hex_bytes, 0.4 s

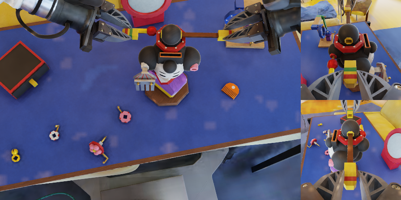R 172 596 366, -80 60 2, 2 0 100, 17. L -52 597 370, 80 60 -4, -5 1 -100, 17. Camera 1036, 0 94 34, 100 0 0

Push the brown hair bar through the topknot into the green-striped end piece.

858800869800800800D04800800800800800800FFF
